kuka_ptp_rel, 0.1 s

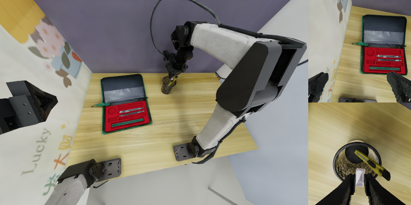R joints 5 112 99 -69 1 -14, 406 -198 143, 15 0 -99, 32 -95 5, 12. L joints 5 52 85 -85 0 -1, 176 247 334, 61 6 -79, 10 -100 0, 81. Camera 53 13 518, 44 -17 -88, -18 -98 9

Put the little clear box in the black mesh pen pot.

R: PTP_REL {A1 -0.37, A2 1.70, A3 1.43, A4 -1.29, A5 -0.94, A6 1.72}
R: GRIP(8.1)
